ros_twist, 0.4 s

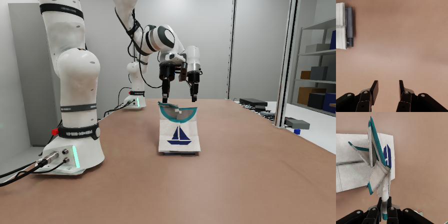R 284 -309 206, -5 -50 -87, -1 -87 50, 12. L 453 37 162, 2 -33 -94, -11 94 -33, 39. Camera 331 -1159 340, -4 98 -21, 100 4 0

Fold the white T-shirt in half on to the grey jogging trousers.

right_twist: {linear: {x: -0.004, y: 0.098, z: -0.156}, angular: {x: -0.35, y: 0.08, z: -0.10}}
right_gripper: {position: 0.000}
left_twist: {linear: {x: 0.069, y: 0.230, z: 0.057}, angular: {x: 0.55, y: 0.03, z: 0.00}}
left_gripper: {position: 0.040}
